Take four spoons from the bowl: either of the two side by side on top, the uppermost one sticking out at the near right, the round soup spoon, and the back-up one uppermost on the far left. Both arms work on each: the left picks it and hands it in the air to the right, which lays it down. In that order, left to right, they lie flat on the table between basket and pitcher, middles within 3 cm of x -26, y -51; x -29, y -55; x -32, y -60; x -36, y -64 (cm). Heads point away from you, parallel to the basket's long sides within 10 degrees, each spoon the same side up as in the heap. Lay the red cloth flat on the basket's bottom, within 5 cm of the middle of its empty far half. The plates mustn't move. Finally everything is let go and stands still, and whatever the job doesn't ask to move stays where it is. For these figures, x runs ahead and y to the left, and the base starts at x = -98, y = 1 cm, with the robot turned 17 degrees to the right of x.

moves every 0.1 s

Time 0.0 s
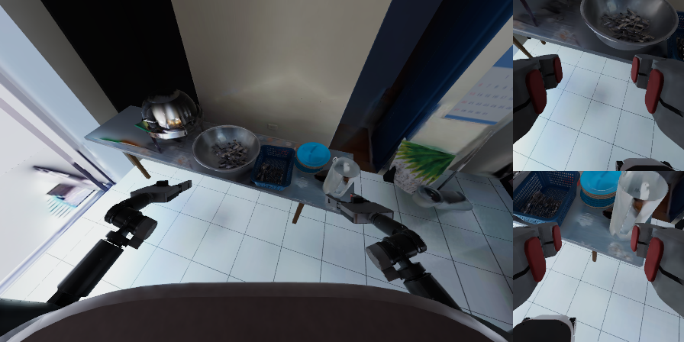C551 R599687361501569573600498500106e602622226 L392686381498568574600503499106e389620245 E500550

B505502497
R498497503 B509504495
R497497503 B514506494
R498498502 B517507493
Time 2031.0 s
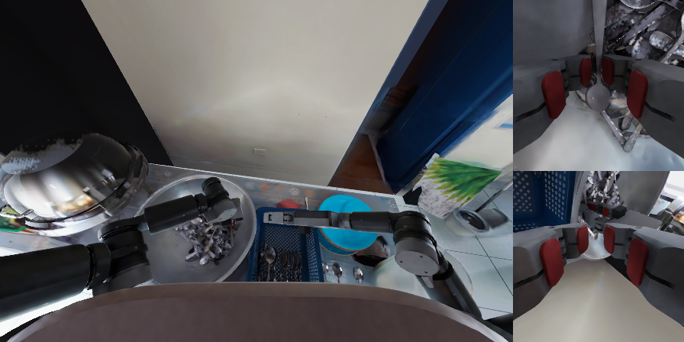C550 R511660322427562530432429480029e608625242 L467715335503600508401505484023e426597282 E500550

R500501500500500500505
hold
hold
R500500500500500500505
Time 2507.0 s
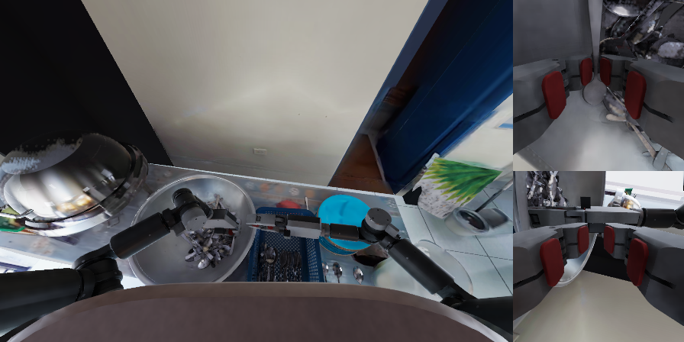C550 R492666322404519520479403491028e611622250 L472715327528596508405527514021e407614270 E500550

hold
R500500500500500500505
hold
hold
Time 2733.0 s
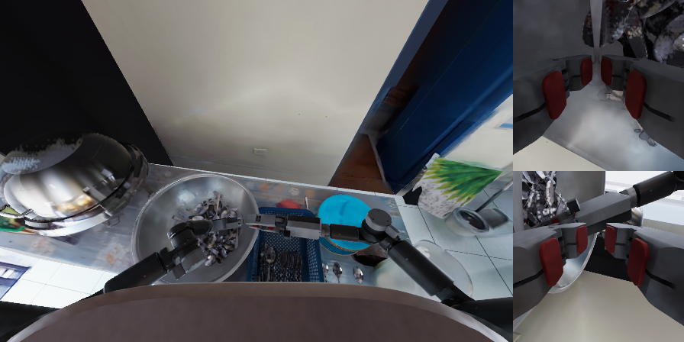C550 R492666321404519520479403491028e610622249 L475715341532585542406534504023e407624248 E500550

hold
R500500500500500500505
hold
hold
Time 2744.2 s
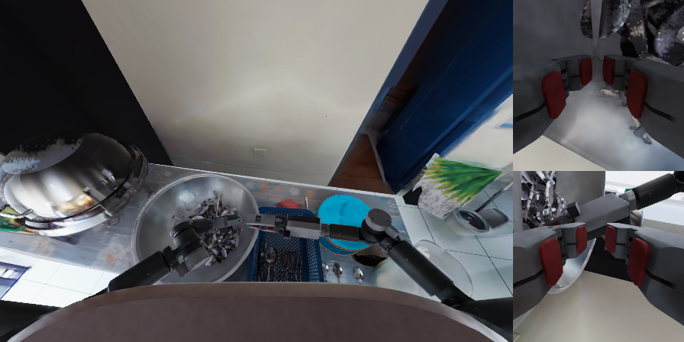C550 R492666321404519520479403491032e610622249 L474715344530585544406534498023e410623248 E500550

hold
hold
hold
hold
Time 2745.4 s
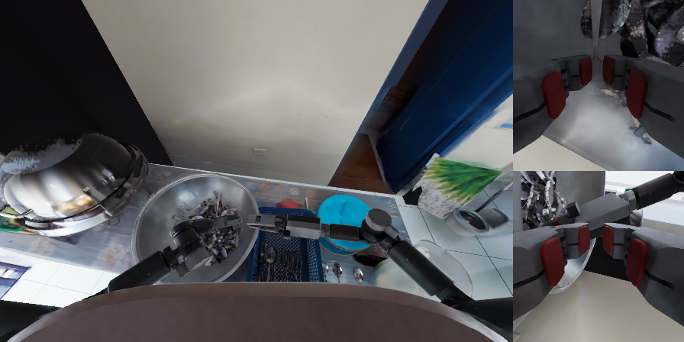C550 R492666321404519520479403491029e610622249 L474715344530585544406534498023e410623248 E500550

R500500500500500500505
hold
hold
hold
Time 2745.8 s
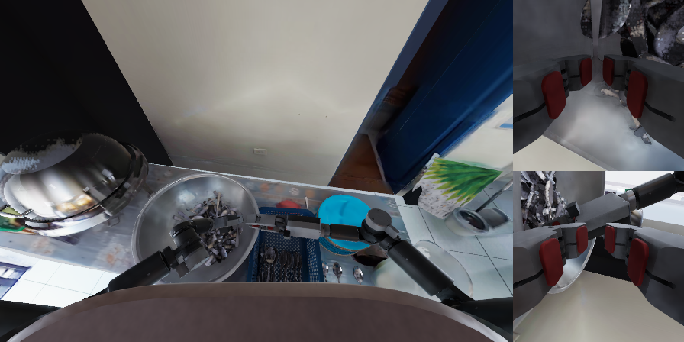C550 R492666321404519520479403491031e610622249 L474715344530585544406534498023e410623248 E500550

hold
hold
hold
R500500500500500500505
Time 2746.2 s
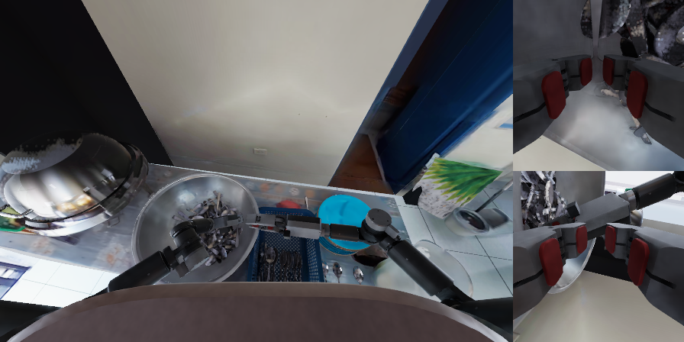C550 R492666321404519520479403491032e610622249 L474715344530585544406534498023e410623248 E500550

hold
hold
R500500500500500500505
hold
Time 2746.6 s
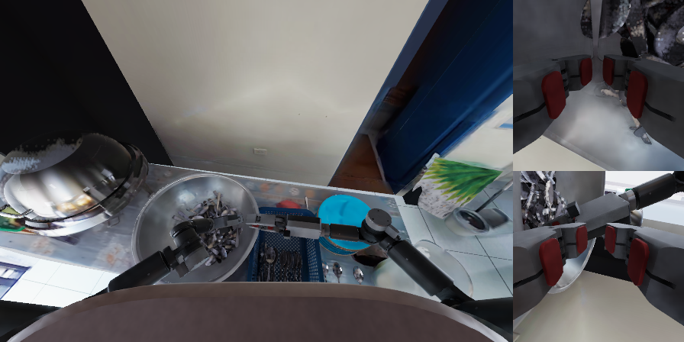C550 R492666321404519520479403491032e610622249 L474715344530585544406534498023e410623248 E500550

hold
hold
R500500500500500500505
hold
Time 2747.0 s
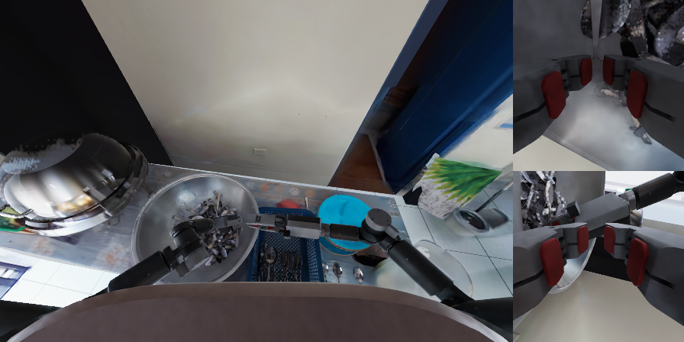C550 R492666321404519520479403491028e610622249 L474715344530585544406534498023e410623248 E500550

hold
R500500500500500500506
hold
hold
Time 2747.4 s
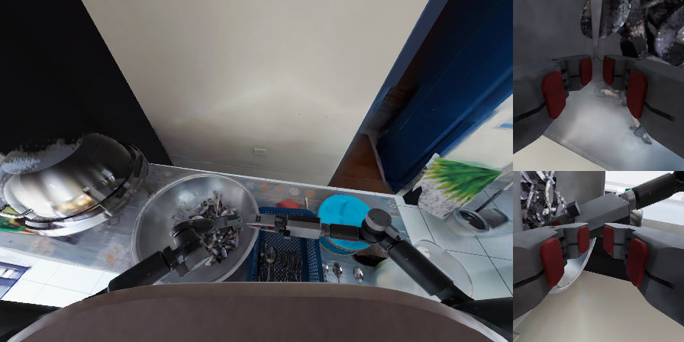C550 R492666321404519520479403491029e610622249 L474715344530585544406534498023e410623248 E500550

R500500500500500500506
hold
hold
R501501500500500500506
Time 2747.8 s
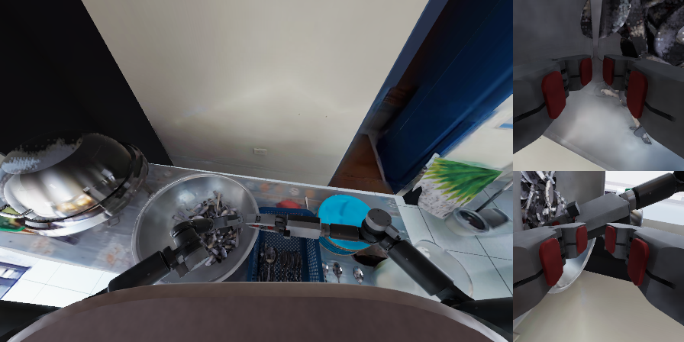C550 R492666321404519520479403491032e610622249 L474715344530585544406534498023e410623248 E500550

hold
hold
hold
hold
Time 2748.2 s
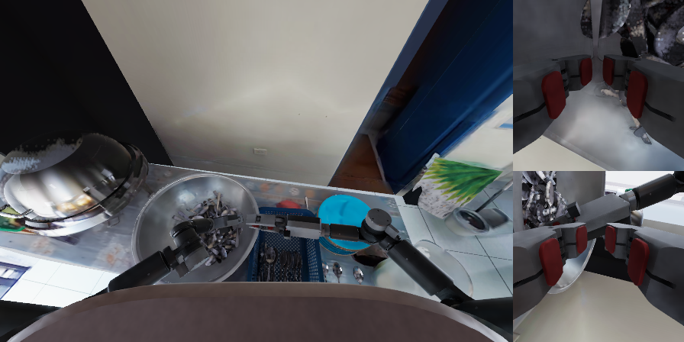C550 R492666321404519520479403491029e610622249 L474715344530585544406534498023e410623248 E500550

hold
hold
hold
hold
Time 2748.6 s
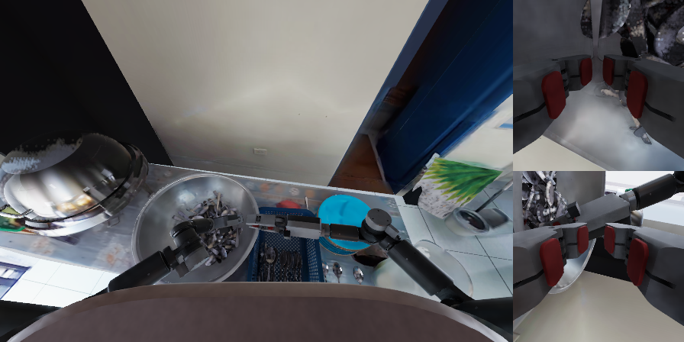C550 R492666321404519520479403491027e610622249 L474715344530585544406534498023e410623248 E500550

hold
R500500500500500500506
hold
hold
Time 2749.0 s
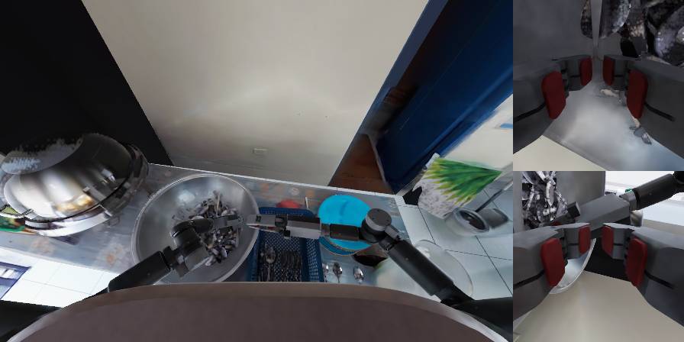C550 R492666321404519520479403491028e610622249 L474715344530585544406534498023e410623248 E500550

R500500500500500500507
hold
hold
hold
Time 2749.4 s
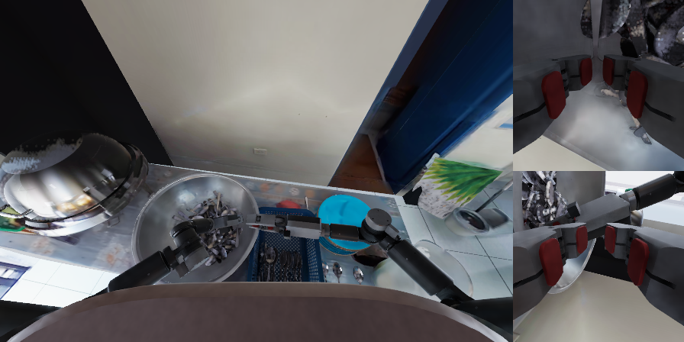C550 R492666321404519520479403491032e610622249 L474715344530585544406534498023e410623248 E500550

hold
hold
hold
hold
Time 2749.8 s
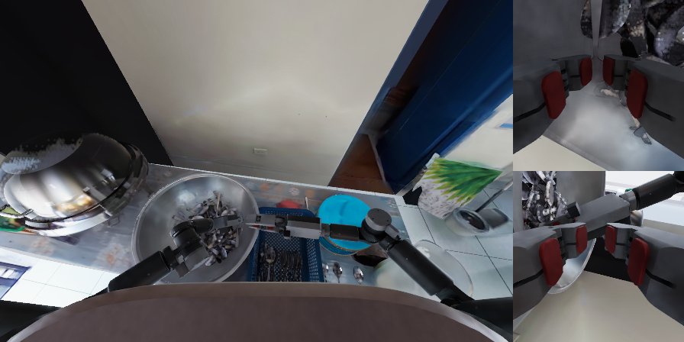C550 R492666321404519520479403491030e610622249 L474715344530585544406534498023e410623248 E500550

hold
hold
R500500500500500500506
hold
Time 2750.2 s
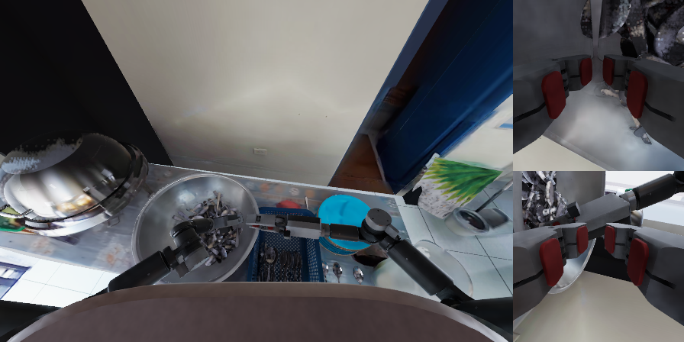C550 R492666321404519520479403491030e610622249 L474715344530585544406534498023e410623248 E500550

hold
R500500500500500500506
hold
hold
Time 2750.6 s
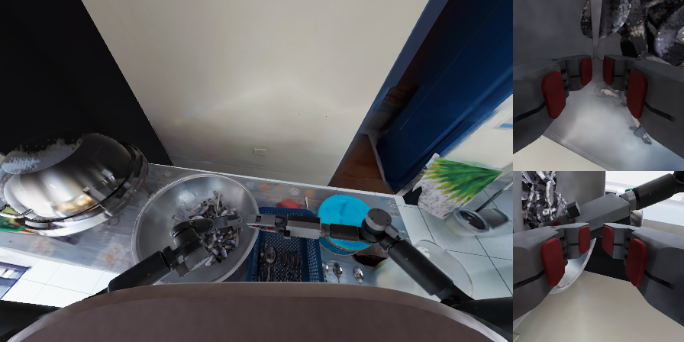C550 R492666321404519520479403491028e610622249 L474715344530585544406534498023e410623248 E500550

R500500500500500500506
hold
hold
hold
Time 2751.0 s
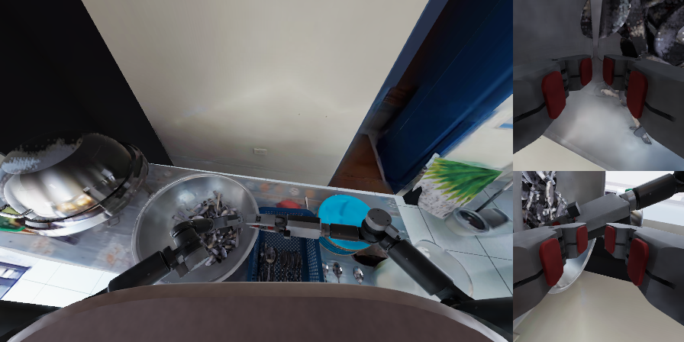C550 R492666321404519520479403491031e610622249 L474715344530585544406534498023e410623248 E500550

hold
hold
hold
R500500500500500500505
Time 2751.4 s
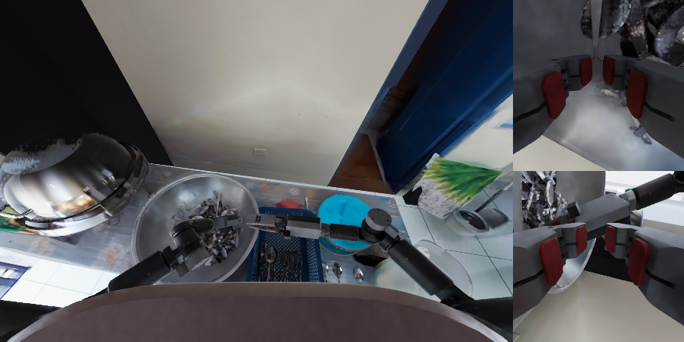C550 R492666321404519520479403491032e610622249 L474715344530585544406534498023e410623248 E500550

hold
hold
R500500500500500500506
hold
